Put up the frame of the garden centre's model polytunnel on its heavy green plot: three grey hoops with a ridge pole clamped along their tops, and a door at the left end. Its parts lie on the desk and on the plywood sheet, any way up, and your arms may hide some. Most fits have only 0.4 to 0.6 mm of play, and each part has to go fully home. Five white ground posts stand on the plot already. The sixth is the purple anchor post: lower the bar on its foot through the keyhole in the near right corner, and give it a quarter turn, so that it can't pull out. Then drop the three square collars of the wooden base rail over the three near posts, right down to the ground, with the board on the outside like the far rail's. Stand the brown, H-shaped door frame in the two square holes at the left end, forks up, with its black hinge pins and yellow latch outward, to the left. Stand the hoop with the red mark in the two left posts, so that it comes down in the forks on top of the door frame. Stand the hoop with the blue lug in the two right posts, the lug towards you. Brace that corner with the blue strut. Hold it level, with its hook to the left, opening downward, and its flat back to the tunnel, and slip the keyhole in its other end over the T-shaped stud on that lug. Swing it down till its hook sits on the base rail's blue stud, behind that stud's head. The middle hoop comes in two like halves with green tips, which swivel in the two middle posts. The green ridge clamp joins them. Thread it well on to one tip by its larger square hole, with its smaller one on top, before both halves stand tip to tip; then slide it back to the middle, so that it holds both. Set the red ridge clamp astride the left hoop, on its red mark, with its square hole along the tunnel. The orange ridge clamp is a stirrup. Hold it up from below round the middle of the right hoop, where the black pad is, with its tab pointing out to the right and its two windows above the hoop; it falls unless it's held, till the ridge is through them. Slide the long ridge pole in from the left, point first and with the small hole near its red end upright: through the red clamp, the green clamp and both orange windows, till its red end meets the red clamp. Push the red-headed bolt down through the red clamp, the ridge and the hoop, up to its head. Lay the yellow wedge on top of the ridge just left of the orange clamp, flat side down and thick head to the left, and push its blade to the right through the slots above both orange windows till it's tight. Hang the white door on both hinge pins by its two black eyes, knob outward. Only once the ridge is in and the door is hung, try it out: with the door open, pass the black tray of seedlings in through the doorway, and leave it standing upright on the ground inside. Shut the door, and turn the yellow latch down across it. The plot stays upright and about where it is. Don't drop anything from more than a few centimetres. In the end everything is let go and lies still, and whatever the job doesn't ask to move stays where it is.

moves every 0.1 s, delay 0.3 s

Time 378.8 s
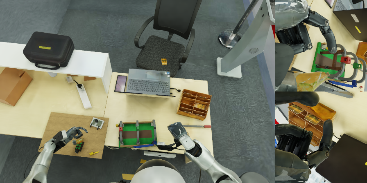C563 R556790329506596528450479584026e615763256 L425768317595504469470484406035e377746246

R517510513497510496500e482510500 Le511513494
R521516515496513496500 L502502499
R518513513497511496500 L501501500
R518512514498510496500 L500501500
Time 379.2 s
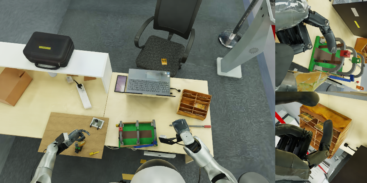C563 R565795335518596522464486592026e610765257 L427770315595500468469483406035e381751243

R522515517497512495500e479506506 Le509510496
R519513514498510496500e478507504 Le512512496
R514516511497510498500
R519519513496512496500
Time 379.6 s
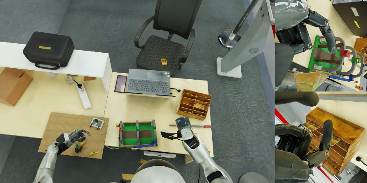C563 R573801341527595514479492597026e605767258 L427770315595500468469483406035e383753243

R519515515497511496500
R514514511499507497500 Le507507498
R511513507500504498500e491500505 Le509508498
R509512505499503499500e492500503
